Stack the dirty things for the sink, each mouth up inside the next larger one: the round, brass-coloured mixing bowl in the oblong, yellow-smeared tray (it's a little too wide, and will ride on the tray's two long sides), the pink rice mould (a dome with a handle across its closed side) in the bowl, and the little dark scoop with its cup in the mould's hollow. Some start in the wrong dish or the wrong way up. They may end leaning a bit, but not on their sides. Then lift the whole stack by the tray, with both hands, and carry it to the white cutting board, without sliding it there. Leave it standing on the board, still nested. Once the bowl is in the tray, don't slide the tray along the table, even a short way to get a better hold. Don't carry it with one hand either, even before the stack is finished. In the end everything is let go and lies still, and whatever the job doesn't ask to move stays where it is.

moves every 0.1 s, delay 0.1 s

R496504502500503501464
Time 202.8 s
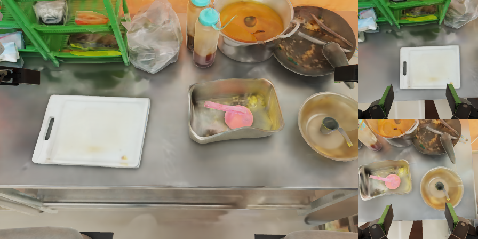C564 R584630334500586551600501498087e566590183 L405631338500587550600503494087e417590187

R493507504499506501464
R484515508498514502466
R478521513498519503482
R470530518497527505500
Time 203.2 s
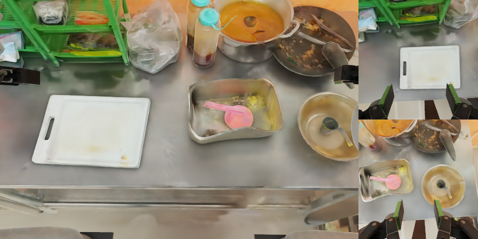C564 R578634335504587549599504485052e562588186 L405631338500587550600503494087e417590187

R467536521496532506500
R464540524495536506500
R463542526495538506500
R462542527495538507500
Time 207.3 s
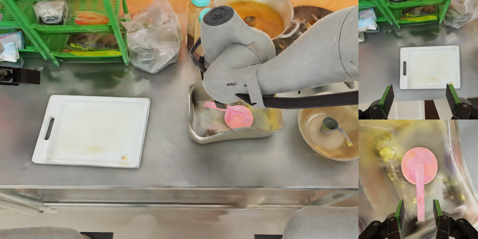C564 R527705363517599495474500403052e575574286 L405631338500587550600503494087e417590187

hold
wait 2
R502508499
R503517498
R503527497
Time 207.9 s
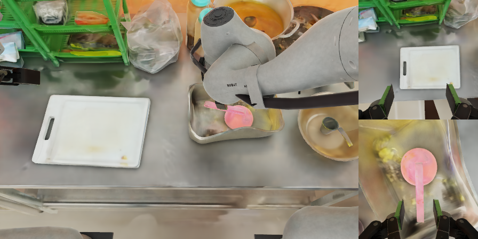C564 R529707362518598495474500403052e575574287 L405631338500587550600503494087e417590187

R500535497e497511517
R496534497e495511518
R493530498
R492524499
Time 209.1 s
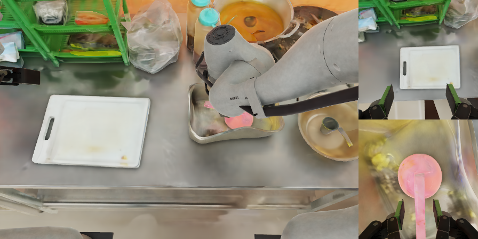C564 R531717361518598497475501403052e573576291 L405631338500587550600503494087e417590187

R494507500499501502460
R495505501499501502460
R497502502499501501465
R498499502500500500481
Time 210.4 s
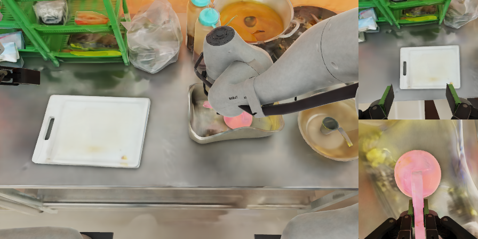C564 R529719361516599495474500404017e573577292 L405631338500587550600503494087e417590187

R505459497
R511439497
R515423497502496497490
R518415496505495497490e460461415
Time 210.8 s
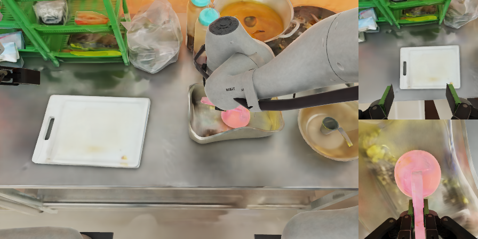C564 R527705362510599493472496404017e569572282 L405631338500587550600503494087e417590187

R511428496511489500490e450466409
R504444495517484503490
R496465495523480507490
R492479496527478510490
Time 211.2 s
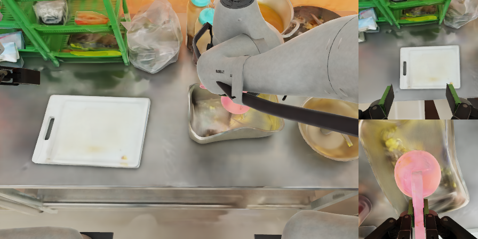C564 R522689363501600505484505401017e562565266 L405631338500587550600503494087e417590187

R491487497528477511490 L504503501499500497462
R491490499528477511490 L509507503499501493462
R490490500526478511490 L519514505497502486464
R495492499519483507490 L518513505497502487480
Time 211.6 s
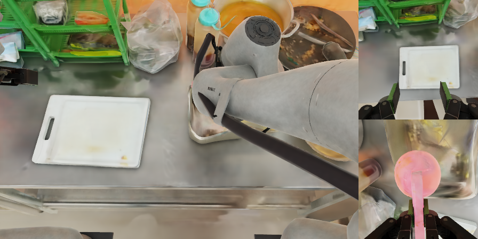C564 R515687364480593530502531405017e556563254 L406633338504587549600499494055e415589187

R494492500516486505490 L524517508497503483495
R494493501514487505490 L519511508498503487500
R492493502514487505490 L528518511497504480500
R490496503514487505490 L523513510498503484500
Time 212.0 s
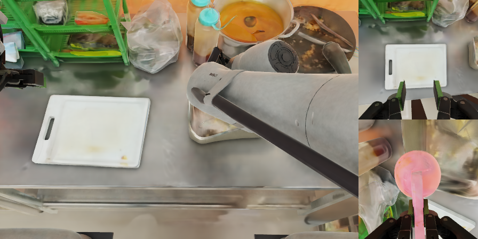C564 R512685363466585541512547413017e557563252 L413638339520587544598482493050e409586190

R489496506513487506490 L531521513497505478500
R486495510514487507490 L523515511498504483500
R482496511516484509490 L531522513497505477500
R484496512514486508490 L523515511499504483500
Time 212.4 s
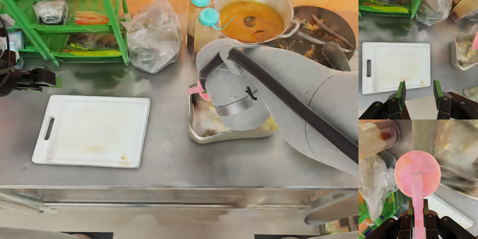C564 R508684362455576547517559421017e558563253 L419643340536584540593465491050e403583195

R481494513517484510490 L531522513498504477500
R478492513520481513490 L539527515496505471500
R475491513524478515490 L547533517495506465500
R477492512525477516490 L549538519494506463500
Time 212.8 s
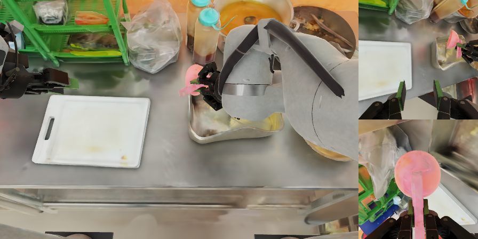C564 R499681365436559549521575437017e559563257 L430649343560572535579439490050e392580204

R478494509526477516490 L550540520493506463500
R478496506525477517490 L549541521492506464500e455481595
R477497506525478517490 L547540522492506465500e466484606
R477498505525478517490 L544537524493505467500
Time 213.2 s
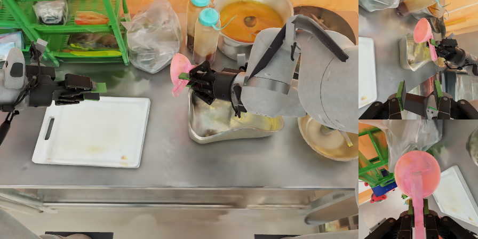C564 R489677366414528542515593468017e562566269 L449663346589538524541409493050e375576231

R476499506525477516490 L542535525493505467500
R477500507522479514490 L537530525495505471500
R480502508519481512490 L533525524496504473500e471533596
R484503506515484509490 L527518521497503478500e466541573
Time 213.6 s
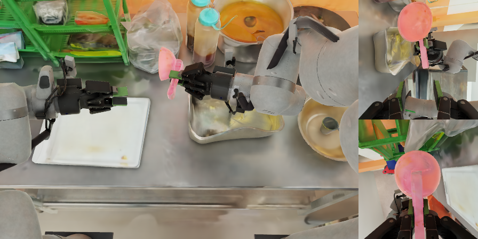C564 R483675367405508529505599489017e564571281 L459672350597516517517401498050e369578256

R488502504512487507490 L522512517498502481500
R494501502508491504490 L514500513500499485500
R499500499506494501490 L507492511501498487500
R502500497504496500490 L501489509502497490500
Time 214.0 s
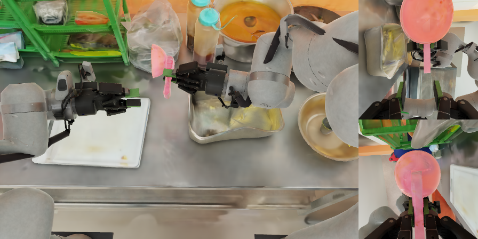C564 R479676370402500522499600497017e565576291 L464678352599506513506400502050e364584272

R504499496503497499490 L500491507502497493500
R504499495503497499490 L501492505503498495500
R504500495503497499490 L501493505503499496500
R504499496502498500490 L500493505502499496500
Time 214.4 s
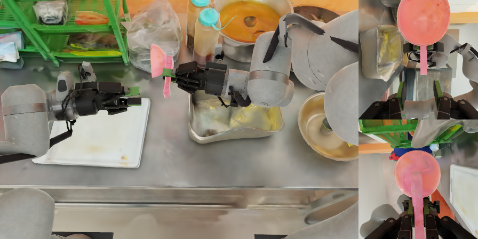C564 R479676369402500520500600499017e565576291 L464677353599503514503400501050e361587272

R503499498 L500494504501499496500
R501499498 L500496502501499497500
hold
R499500498
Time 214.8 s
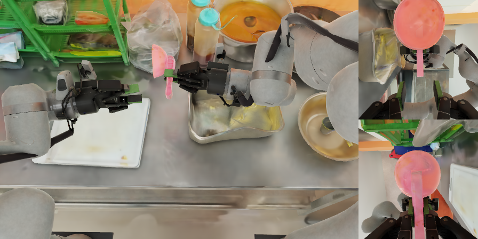C564 R480676369402500519500600500017e565576291 L464675354599499515499400500050e360589272

hold
hold
hold
hold
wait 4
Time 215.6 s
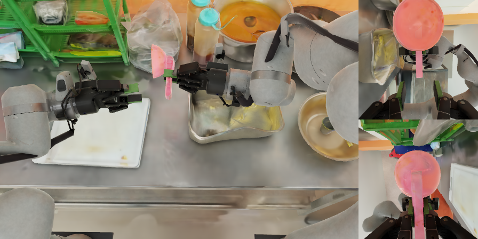C564 R480676368402500519500600499017e565576291 L464675354599499516499400500050e359589273

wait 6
L509501500
L518501501500501502500
L531501504499502502500
L542502505499502502500
L547503506
L546503508e500517531
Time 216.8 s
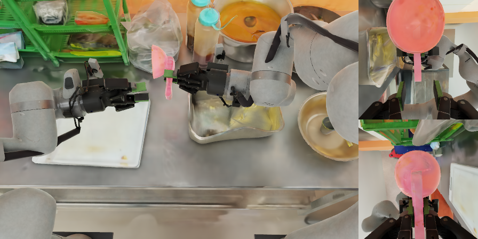C564 R480676368402500519500600499017e565576291 L473675354599501514500400500050e361589276

L536502509e496520526
L527500511
L520498512500499497500
L517498512500498496500
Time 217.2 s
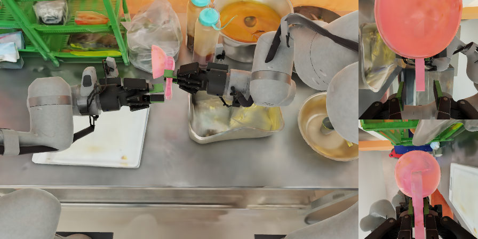C564 R480676368402500519500600499017e565576291 L482676354599504511504400500050e363590281

L514498511499498496500
L511498510499498496500
L509499509499498496500
L507499509500498497500
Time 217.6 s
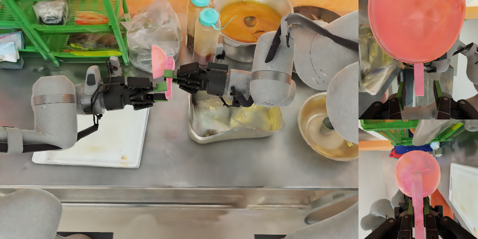C564 R480676368402500519500600499017e565576291 L483675355599503511503400500050e363591283

L507500509500498497500
L507500509500498497500
L507499507499499497500
L505499505499499497500
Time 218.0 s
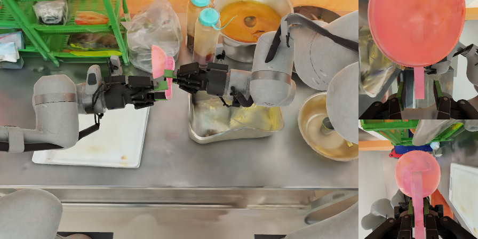C564 R480676368402500519500600499017e565576291 L484675356599502512502400500050e362593284

L502500503499499498460
L499501502500499498460
L498501500500500499460
L499500499500500500467
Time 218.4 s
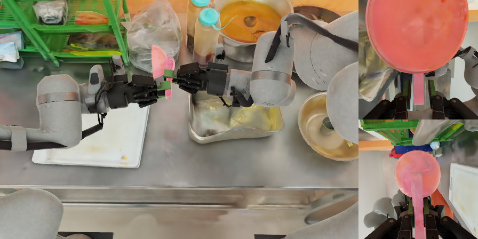C564 R480676368402500519500600499017e565576291 L485675357599500514500400501017e360596285

L500499499500501501482
L500499499500501501483
L500499499500501501483
L500499499500501501483
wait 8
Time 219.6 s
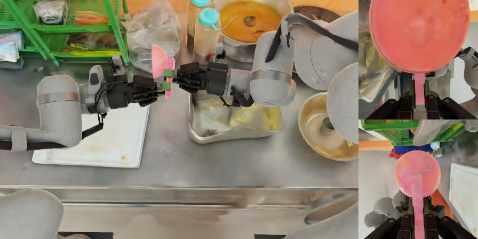C564 R480675368402500519500600500017e565576291 L485675357599500514499400501016e360596285

hold
hold
hold
hold
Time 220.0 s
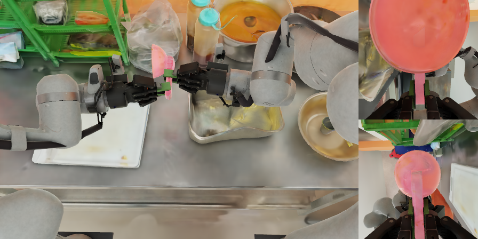C564 R480675368402500519500600500017e565576291 L485675357599500513500400501016e361595285

hold
hold
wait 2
R500501500500500499529
R500501500500500499529
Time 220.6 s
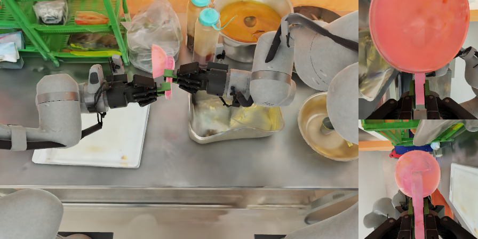C564 R480676368402500520500600499022e565576291 L485675357599501513500400501016e361595285

R500501500500500499529
R499499500500499500519
R499498501501499501507
R499498501
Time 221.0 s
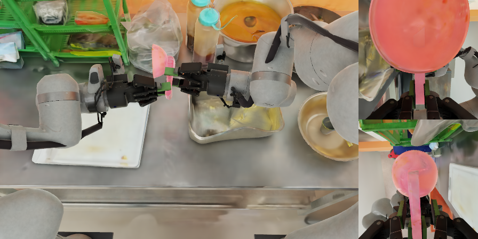C564 R480676368402501520501600499046e565576291 L485675357599501513500400501016e361594285

R499498501
R499498501
R499498501
R499498501
R499498501
hold
R510500499 L488500498
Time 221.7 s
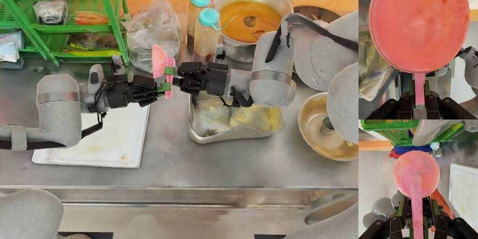C564 R480675368402500520500600500046e566576291 L485675357599501513500400501016e361594284

R521501496 L477500497
R542502492499499499500 L463500496500499505490
R560502489499500498500 L453500494500498511490
R577503486498500493500 L462501493499498521490
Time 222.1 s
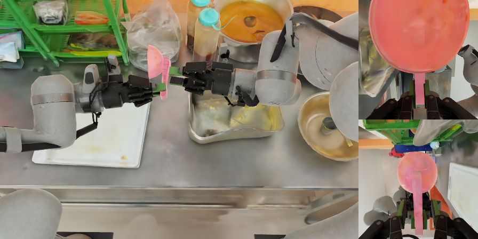C564 R488676368402501518501600501046e568576290 L478675357599502513502400500016e362591279

R587503483498499489500 L476502492498498530490
R590503482497498485500 L489507490497499537490e572430456
R589502482497498482500 L495516490496499541490e579436461
R588503482496497480500 L495520492496499542490
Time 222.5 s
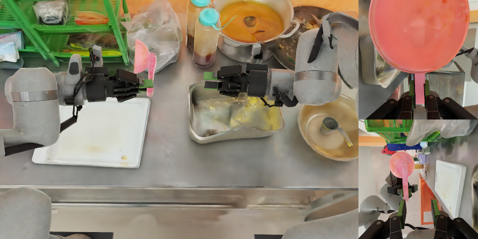C564 R515679365402514515514599502046e575573285 L473671356595528515529404501016e371578267

R586505483496497479500 L491521495496498540490
R586508484496498478500 L488517499497497538490
R586509487497498477500 L487512502498496536490
R587510490497498477500 L488507504499496535490
